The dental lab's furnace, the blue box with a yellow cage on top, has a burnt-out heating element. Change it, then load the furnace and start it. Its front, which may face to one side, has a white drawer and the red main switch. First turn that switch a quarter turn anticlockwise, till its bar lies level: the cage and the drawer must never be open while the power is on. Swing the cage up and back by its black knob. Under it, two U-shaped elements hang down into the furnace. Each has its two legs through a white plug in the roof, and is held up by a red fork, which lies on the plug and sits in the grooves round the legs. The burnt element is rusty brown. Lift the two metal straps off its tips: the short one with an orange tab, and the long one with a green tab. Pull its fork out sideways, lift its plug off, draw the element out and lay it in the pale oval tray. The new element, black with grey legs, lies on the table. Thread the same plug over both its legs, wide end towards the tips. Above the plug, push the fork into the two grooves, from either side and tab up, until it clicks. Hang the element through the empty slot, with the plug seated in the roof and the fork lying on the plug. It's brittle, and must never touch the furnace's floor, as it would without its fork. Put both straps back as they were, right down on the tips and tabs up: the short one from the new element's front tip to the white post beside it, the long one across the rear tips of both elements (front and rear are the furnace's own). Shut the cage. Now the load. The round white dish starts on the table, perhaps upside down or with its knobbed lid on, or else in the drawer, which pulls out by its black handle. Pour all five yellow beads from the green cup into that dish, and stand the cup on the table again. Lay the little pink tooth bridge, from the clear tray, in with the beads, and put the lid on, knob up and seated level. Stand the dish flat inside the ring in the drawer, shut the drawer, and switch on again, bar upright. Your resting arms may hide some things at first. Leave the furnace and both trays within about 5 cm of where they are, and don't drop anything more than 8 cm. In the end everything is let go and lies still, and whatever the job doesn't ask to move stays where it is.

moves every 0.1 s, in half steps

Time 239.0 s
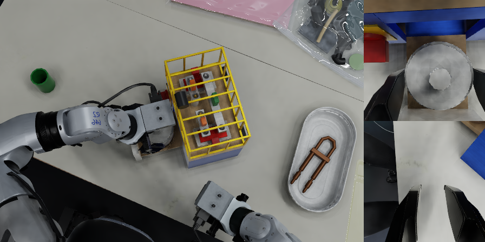C575 R507723269443575533550500587024e557666221 L487727306549586515525503403065e426682287

L497504499
L497504499
L497504499
L497504499
L497502499
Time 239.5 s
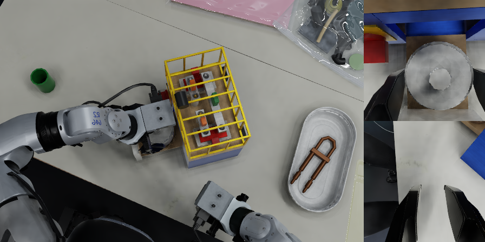C575 R507723269443575533550500587024e557666221 L488727306550586515525503403065e426682287

L497502499
L497502499
hold
hold
hold
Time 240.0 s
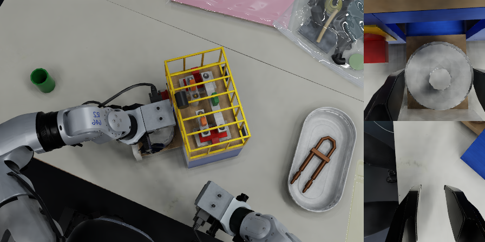C575 R507723269443575533550500587024e557666221 L488727306550586515525503403065e426682287

hold
hold
L497502499498500501514
L497502499498500501514
L500502500500498500512
L503496503
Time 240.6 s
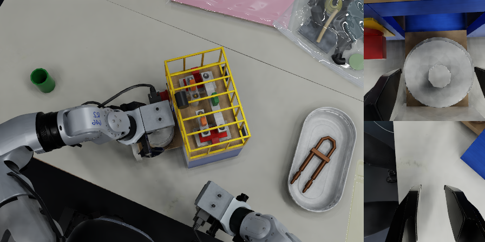C575 R507723269443575533550500587024e557666221 L487728306548586515526503403078e426682287

L504496500
L504496500
L504496499
L504498499
hold
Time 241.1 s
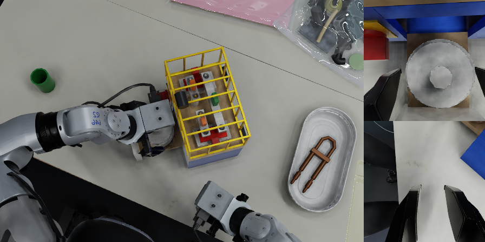C575 R507723269443575533550500587024e557666221 L487728306549586516526503404078e425682287

L488472496
L474446495499502498500
L456420487499502496500
L448408481499502492500
L451440478499504492500
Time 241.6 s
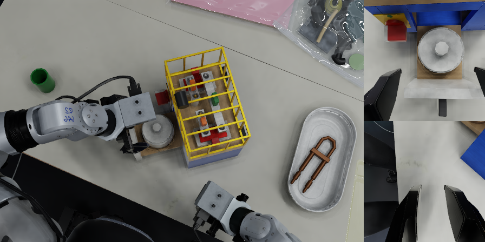C575 R507723269443575533550500587024e557666221 L478715305550585517527503404078e417674284

L464474479499504492500
L477496485500504494500
L479496495504500494500
L482496498504500494500
L485498499
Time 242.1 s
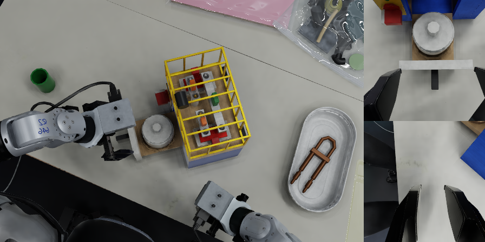C575 R507723269443575533550500587024e557666221 L472713301554583515526501404078e409669277

L485498501
L485500501503500497500
L484500502
L488498502
L493498503
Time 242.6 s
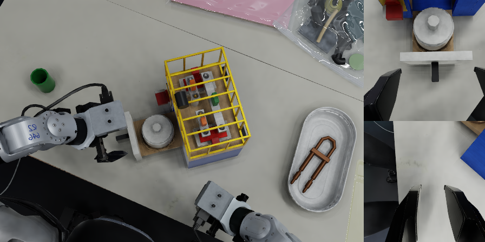C575 R507723269443575533550500587024e557666221 L470713301556581516526501403078e407666274

L495500504
L495502504
L493502505
L493502505
L493502505
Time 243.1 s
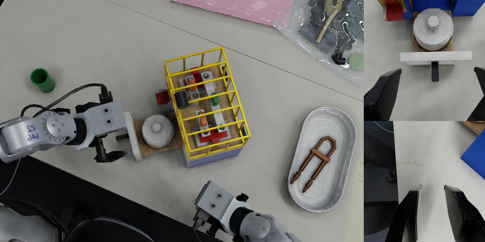C575 R507723269443575533550500587024e557666221 L469713301556581516526501403078e407666273

L495502504
hold
hold
hold
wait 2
L499528498500500494460
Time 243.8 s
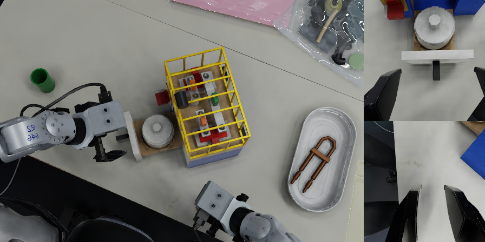C575 R507723269443575533550500587024e557666221 L469714301556581516526501404072e406666273

L499554496502500489460
L510552503505502485467
L527532509509504484486
L544516513507502485495
L548510514506500487500
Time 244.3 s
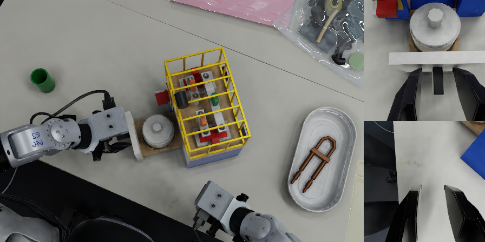C575 R507723269443575533550500587024e557666221 L473722302565574518526500403032e407674273

L555502515505500490500
L553502516505500490500
L553502514505500490500
L548502514505500490500
L538500509503500492500
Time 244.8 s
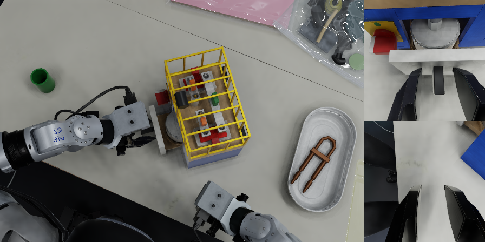C575 R507723269443575533550500587024e557666221 L485723305571568520526501404032e413683278

L531500508
L528498506502502495500
L527496505
L525496503
L524494501502502495500
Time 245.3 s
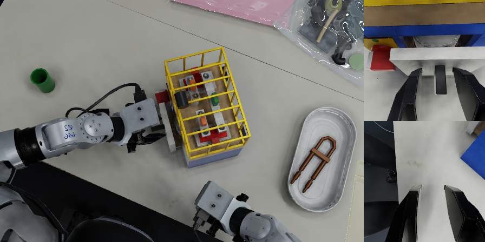C575 R507723269443575533550500587024e557666221 L490723307573566520527500404032e416686280

L522496500
L522494500
L524492501
L520492501
L513494499
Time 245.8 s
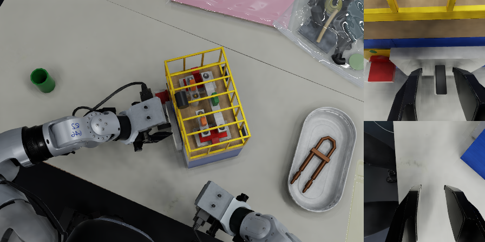C575 R507723269443575533550500587024e557666221 L493723308573565521527500404032e419687281

L510494498
L509494496
L509494496
L509492496
L507494495
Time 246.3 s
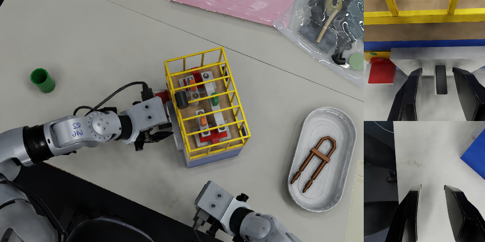C575 R507723269443575533550500587024e557666221 L493723308573565521527501404032e419687281

L505494496
L505496496
L504496499
L504496499
L504496499
L504496499
L504496499
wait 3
L476484494503502490520
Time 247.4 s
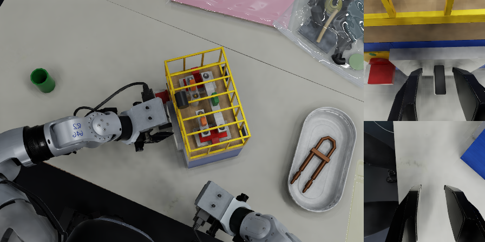C575 R507723269443575533550500587024e557666221 L493722307574564521526501403036e418687281

L451472489506502481520
L442476501506504472511
L450482521507506467500
L462490547510506464500
L460504558511502466500
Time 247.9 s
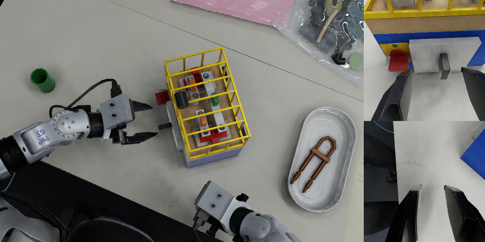C575 R507723269443575533550500587024e557666221 L485717310589542519522498402051e410686273

L466520562511502466500
L467534560510502470500
L471534543507500485500
L485532534504498494500
L499528526500500496500
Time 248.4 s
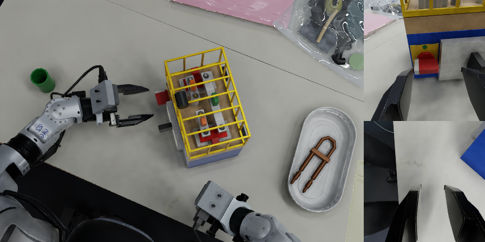C575 R507723269443575533550500587024e557666221 L484719319596520519519501402051e416696273

L506530526498500494500
L496532519
L497528510495498504500
L501524504496498506500
L505522502494500507500
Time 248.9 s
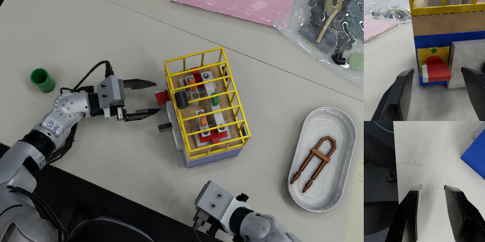C575 R507723269443575533550500587024e557666221 L487721322597515518518502402051e423699275

L505522502494498507500
L505524502494498507500
L507524502495498508500
L501522502495498508500
L494522500494498507500
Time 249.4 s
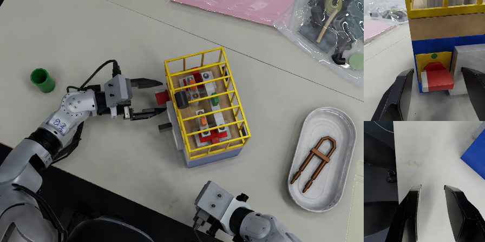C575 R507723269443575533550500587024e557666221 L490722323597516517517502401051e425699276

L491520499494498507500
L491518499494498507500
L491516499496498506500
L491516499496498506500
L491514499495498504500
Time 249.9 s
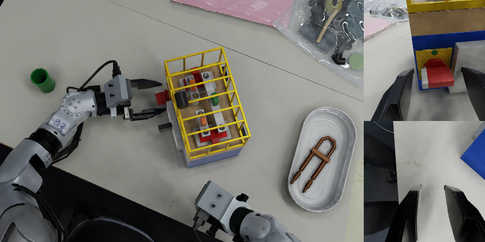C575 R507723269443575533550500587024e557666221 L490722323597517517517502402051e425699276

L494512500495498504500
L496508500
L498504501
hold
hold
hold
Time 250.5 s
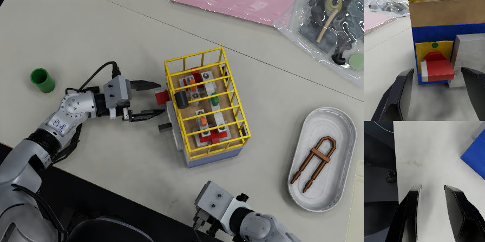C575 R507723269443575533550500587024e557666221 L489724323597519518518500402051e425699276

L500498500500500500471
L498498501501502497471
L498498501501502497483
L498500501502502499490
L500500500531504508490
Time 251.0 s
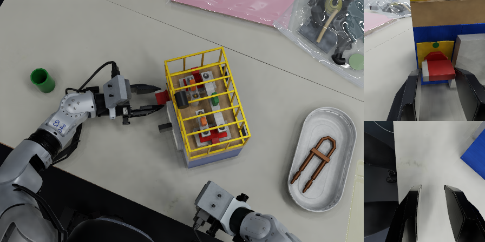C575 R507723269443575533550500587024e557666221 L489724323597518518518500402033e425700276

L500498500559508514490
L500498500582512518490
L500498500586514518490
L499498498587514520490
L499498498587514520490
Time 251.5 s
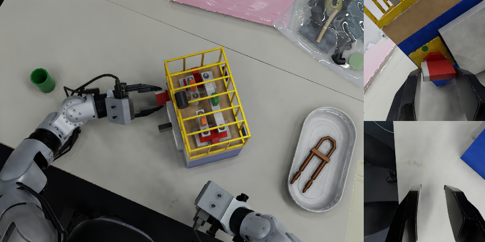C575 R507723269443575533550500587024e557666221 L489724323596518522508556418033e427700277

L501500497585514521490
L499500498586514523490
L499502498586514523490
L501502497587514525490
L499502498571512522490
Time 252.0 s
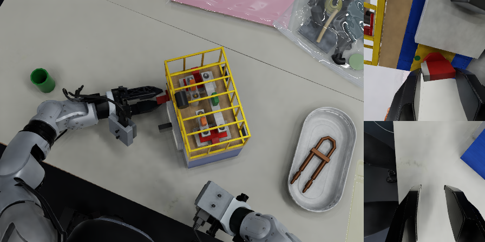C575 R507723269443575533550500587024e557666221 L489724323595517525494592462034e426697280

L500500500557510519490
L500502500546508514490
L500502500546508514490
L500502500531504509490
L500502500515502507490
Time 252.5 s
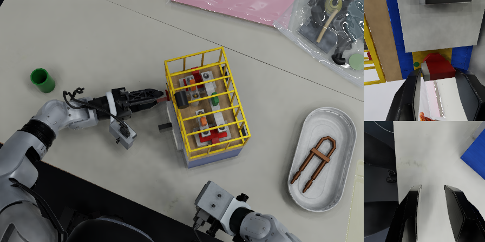C575 R507723269443575533550500587024e557666221 L489724323595517526483599497034e424696279

hold
hold
hold
L500500500503502501517
L500500500503502501517
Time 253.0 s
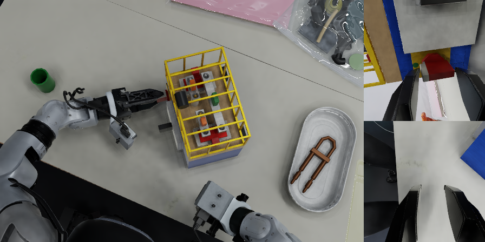C575 R507723269443575533550500587024e557666221 L489724323595518526481598500037e424696279

L500500500500500500511
hold
hold
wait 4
L479496495
L462494491
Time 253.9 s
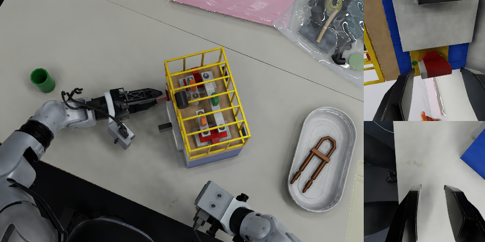C575 R507723269443575533550500587024e557666221 L488724322595519526481598500049e423695279

L470490490
L477488490
L477490490
L473492491
L480492493
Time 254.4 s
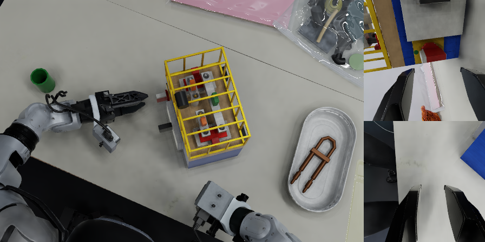C575 R507723269443575533550500587024e557666221 L480723320595519526480598500049e418693276

L483492494
L483494494
L483494494
L483494496
L486496497
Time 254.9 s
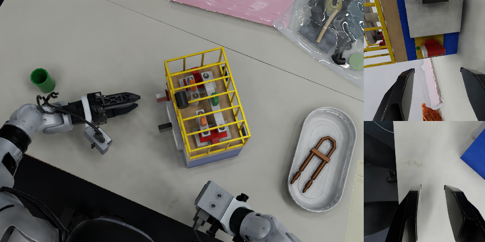C575 R507723269443575533550500587024e557666221 L476722319595519526481598500049e415691275

L490498497
L495498498
L496500500
hold
hold
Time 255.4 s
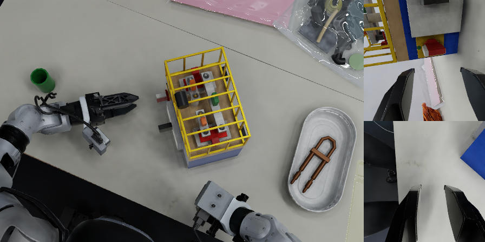C575 R507723269443575533550500587024e557666221 L476722319595518526481598500049e415691275

hold
hold
hold
hold
hold
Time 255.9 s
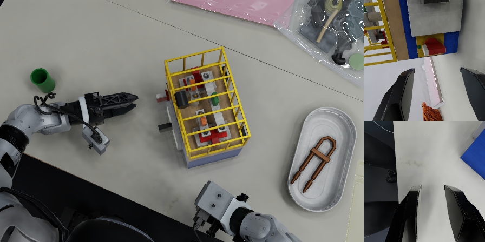C575 R507723269443575533550500587024e557666221 L476722319595518526482598500049e415691275

hold
hold
hold
hold
hold
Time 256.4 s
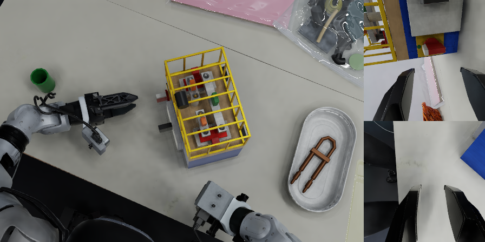C575 R507723269443575533550500587024e557666221 L475722319595518526482598500049e415691275

done
